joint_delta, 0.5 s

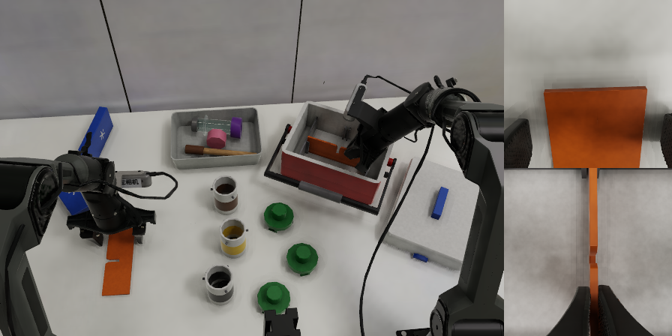R joints -5 121 -75 41 42 -97, 435 -250 53, 24 43 -87, 87 -49 0, 4. L joints -11 111 -51 1 34 -11, 299 247 13, -1 0 -100, -4 -100 0, 72. Camera -211 34 919, 58 -6 -81, -10 -99 0

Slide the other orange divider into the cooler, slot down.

R496422515470558578526 L491429472437584531439
